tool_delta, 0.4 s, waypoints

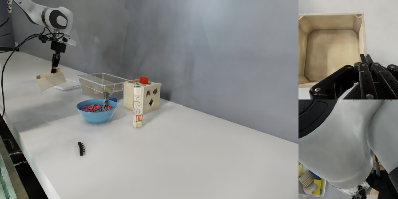R -543 199 1040, -22 96 -17, -50 3 86, 5. Camera 356, 2 31 95, 100 -6 0

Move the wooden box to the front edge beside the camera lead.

R534502587497535498495
